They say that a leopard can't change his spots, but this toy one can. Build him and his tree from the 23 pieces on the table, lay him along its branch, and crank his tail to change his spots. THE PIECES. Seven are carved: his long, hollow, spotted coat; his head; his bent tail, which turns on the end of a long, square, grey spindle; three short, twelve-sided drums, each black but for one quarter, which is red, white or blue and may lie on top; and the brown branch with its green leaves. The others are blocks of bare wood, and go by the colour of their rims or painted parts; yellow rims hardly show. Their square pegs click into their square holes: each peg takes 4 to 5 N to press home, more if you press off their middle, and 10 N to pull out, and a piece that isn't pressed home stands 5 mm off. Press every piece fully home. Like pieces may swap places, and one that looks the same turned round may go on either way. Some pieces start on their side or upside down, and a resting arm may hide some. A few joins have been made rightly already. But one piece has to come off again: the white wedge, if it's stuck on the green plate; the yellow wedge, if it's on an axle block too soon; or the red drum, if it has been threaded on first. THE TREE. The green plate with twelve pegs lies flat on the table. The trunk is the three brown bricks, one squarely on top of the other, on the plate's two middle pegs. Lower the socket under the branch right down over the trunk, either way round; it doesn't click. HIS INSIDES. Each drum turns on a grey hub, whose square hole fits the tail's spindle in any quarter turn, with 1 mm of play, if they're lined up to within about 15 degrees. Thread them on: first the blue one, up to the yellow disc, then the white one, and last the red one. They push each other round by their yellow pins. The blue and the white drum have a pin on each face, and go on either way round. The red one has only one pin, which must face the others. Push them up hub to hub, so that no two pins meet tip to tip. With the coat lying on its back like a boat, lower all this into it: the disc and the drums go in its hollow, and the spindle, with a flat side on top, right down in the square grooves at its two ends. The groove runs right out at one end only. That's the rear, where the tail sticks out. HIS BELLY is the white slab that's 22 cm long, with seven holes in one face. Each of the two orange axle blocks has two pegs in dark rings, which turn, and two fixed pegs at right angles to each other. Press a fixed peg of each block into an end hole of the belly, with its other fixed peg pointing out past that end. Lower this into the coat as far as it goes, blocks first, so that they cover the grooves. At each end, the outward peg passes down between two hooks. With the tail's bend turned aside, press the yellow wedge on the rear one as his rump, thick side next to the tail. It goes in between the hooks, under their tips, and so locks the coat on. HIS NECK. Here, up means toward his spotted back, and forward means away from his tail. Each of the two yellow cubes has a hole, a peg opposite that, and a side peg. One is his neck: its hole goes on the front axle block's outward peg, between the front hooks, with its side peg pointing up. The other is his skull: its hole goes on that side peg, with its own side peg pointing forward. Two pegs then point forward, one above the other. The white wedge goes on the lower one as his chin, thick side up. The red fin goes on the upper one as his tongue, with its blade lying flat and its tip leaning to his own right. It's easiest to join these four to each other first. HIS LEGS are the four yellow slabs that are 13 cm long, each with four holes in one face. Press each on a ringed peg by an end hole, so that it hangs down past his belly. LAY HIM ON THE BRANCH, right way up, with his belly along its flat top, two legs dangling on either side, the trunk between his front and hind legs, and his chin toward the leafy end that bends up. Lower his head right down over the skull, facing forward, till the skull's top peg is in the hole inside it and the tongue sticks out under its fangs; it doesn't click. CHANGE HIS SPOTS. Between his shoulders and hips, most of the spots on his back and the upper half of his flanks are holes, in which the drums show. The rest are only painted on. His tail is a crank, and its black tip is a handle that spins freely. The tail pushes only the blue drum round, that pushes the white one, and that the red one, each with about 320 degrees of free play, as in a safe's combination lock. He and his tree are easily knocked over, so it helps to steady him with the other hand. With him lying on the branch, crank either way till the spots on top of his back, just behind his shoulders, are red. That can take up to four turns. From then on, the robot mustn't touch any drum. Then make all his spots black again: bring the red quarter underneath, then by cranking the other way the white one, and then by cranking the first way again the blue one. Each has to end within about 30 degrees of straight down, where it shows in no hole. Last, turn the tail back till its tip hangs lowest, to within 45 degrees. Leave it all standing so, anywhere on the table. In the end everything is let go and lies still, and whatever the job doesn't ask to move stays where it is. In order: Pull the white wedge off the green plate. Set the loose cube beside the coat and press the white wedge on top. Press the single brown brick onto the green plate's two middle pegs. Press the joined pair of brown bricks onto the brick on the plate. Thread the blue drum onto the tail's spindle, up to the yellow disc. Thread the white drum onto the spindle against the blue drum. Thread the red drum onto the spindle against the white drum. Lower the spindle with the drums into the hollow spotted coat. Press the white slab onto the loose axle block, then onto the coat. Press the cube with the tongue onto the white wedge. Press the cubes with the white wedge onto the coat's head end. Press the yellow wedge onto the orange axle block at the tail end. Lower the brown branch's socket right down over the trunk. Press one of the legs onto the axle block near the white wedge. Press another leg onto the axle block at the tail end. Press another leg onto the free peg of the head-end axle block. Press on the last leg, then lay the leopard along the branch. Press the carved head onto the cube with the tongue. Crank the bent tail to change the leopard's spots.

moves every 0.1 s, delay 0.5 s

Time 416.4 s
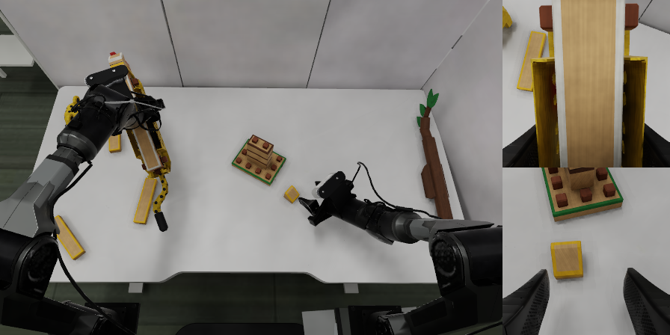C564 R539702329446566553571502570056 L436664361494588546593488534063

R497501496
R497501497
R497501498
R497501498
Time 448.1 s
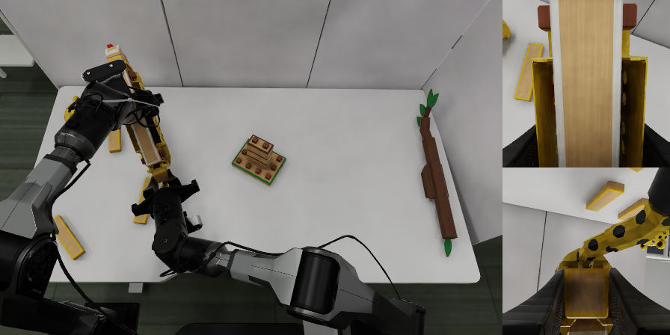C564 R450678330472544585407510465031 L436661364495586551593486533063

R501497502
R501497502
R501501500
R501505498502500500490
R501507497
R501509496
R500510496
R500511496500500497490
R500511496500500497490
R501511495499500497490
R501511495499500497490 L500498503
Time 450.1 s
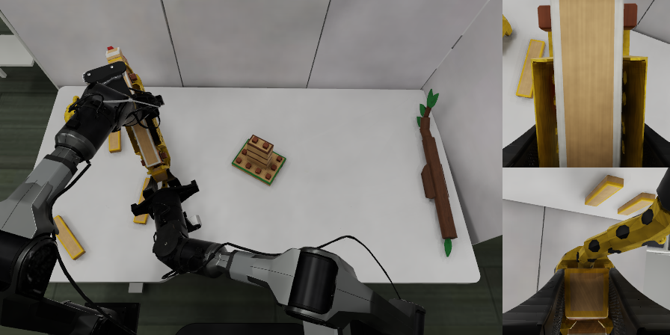C564 R449678331471541587407509465031 L436662363494587549593487534063

R501509496
R501509496
R501509496
R501509496
R501508496
R501508497 L500498501
R500507497 L499498500
R500506497 L499498500
R500506497 L500498501
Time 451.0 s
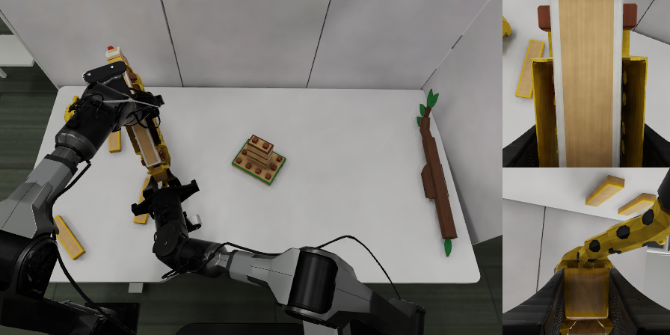C564 R450678331471541587407510465031 L436662363494587550593487534063

R500506497 L500498500
R500506497 L500498500
R500506497 L499498500
R500506498 L499498500
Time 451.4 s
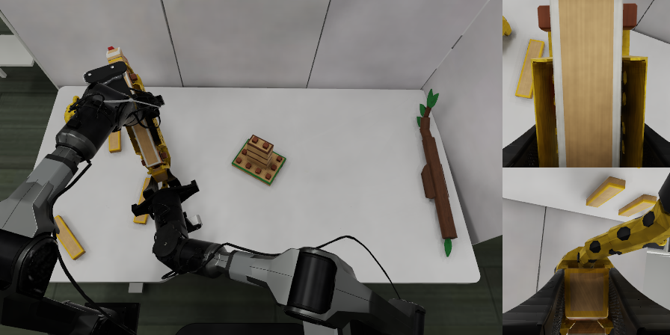C564 R450678331472541587407511465031 L436662363494587549593487534063

R500505498 L500498501
R500505498 L500498501
R500505498 L500498500
R500504498 L499497500
R500504498 L500497500
R500504498 L500497500
R500504498 L500497500
R500504498 L499497500
R501499501500500501490 L501504496498500500490
R501493504501501502490 L504511492495500500490
R501488507502501502490 L504516489493500499490
R500482511503501503490 L505520486492500499490
R500478514504501504490 L505522484491500500490
R500472517505501504490 L505525482489500500490
R501469519505502505490 L506526480488500500490
R502465520506502505490 L507528478487500499490
R502466520506502506490 L507527479488500499490
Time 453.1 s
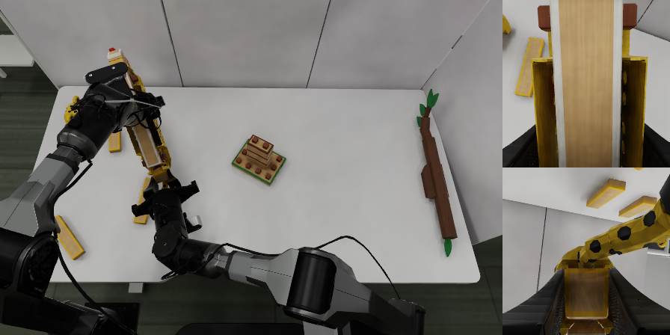C564 R450679331472541587407511465031 L436663363494587549593487534063

R502467519506502505490 L507526480488500499490
R502467518506501505490 L507526480488500500490
R502467518506501505490 L507526479488500500490
R502476513505500503490 L505516486492500500490
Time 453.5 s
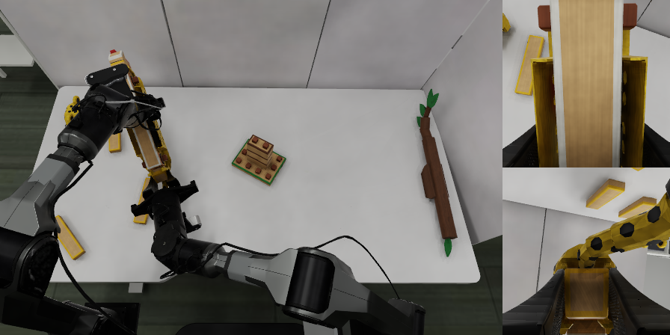C564 R449679331473542587407511465031 L436664362494588548593488533063

R501484509503500502490 L503509491495500500490
R501489506502500501490 L502504494497501501490
R501489506 L502504494498501501490
R501493504502499501490 L501500497499500501490
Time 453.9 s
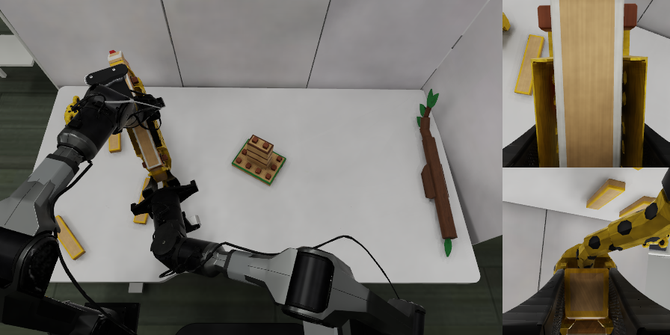C564 R449679331473542587406510466031 L436664363495588548593487534063

R500497502501499500490 L500497498500500501490
R500500500 L500495500501500500490
R500502499500499499490 L500493501502500500490
R500503498 L499491502
R500506496499498499490 L499489504504500501490
R500508495 L498487505505500501490
R500510494498498498490 L498485506505500501490
R500510495 L498486506505501500490
R500509496 L498486506505501500490
R500509496 L498486506505501501490
R500509496 L499486505505501500490
R500509496 L498486505505501500490
